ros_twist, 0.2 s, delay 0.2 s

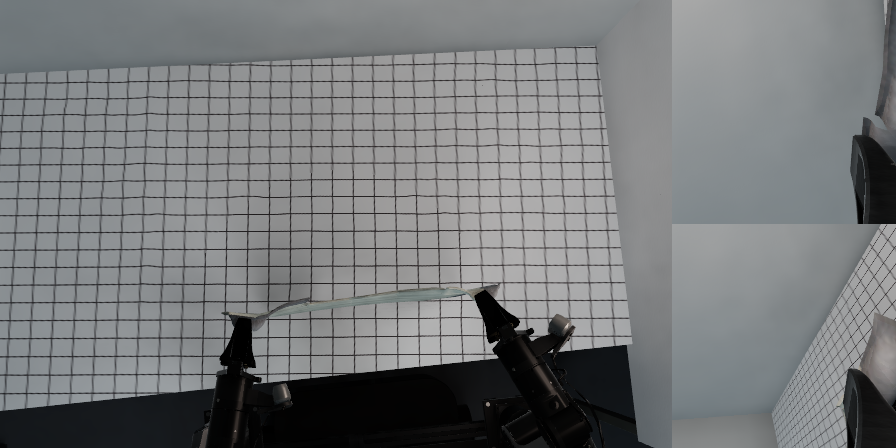R 254 -170 425, 86 41 -30, -20 -26 -95, 12. L 227 215 429, 97 -15 -21, -19 12 -97, 12. Camera 240 65 1461, 14 0 -99, -4 -100 0

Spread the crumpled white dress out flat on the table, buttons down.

right_twist: {linear: {x: 0.085, y: 0.002, z: -0.033}, angular: {x: 0.00, y: 0.14, z: -0.06}}
right_gripper: {position: 0.000}
left_twist: {linear: {x: 0.099, y: 0.000, z: -0.049}, angular: {x: 0.13, y: 0.20, z: 0.48}}
left_gripper: {position: 0.000}
